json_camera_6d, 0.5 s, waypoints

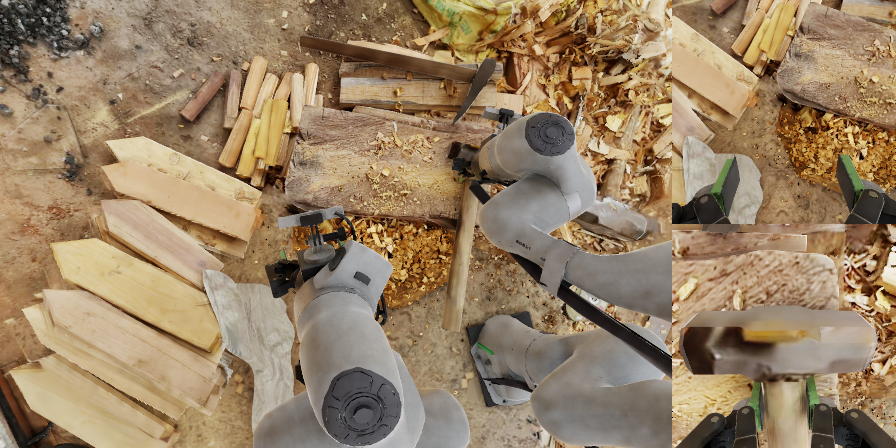R 312 -107 920, 1 6 100, 98 20 -2, 38. L -39 39 652, -18 -35 92, 97 -23 10, 88. Camera 1031, 9 -9 -99
{"right": {"position": [0.312, -0.107, 0.920], "rotation": [0.196, -0.979, 0.056, 0.980, 0.195, -0.023], "gripper": 0.038}, "left": {"position": [-0.039, 0.039, 0.652], "rotation": [-0.177, -0.909, -0.376, 0.968, -0.230, 0.101], "gripper": 0.088}}

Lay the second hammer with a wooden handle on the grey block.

{"right": {"position": [0.314, -0.106, 0.925], "rotation": [0.187, -0.981, 0.050, 0.982, 0.186, -0.029], "gripper": 0.058}, "left": {"position": [-0.039, 0.039, 0.652], "rotation": [-0.177, -0.909, -0.376, 0.968, -0.230, 0.102], "gripper": 0.088}}
